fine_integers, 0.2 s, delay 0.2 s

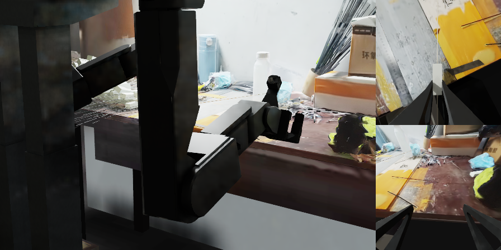R 445 -206 44, 91 6 -40, 6 -100 0, 99. L 476 123 53, 44 -20 -88, -42 -91 0, 15. Camera -688 -714 384, 80 54 -26, 56 -83 1
44536,-20613,4420,-25992,-804,-16948,9897,47584,12286,5253,28734,-6287,7367,1541

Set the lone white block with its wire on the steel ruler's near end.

45294,-16125,5481,-25845,-4882,-15250,8579,47333,18610,4413,30051,-2155,7674,894
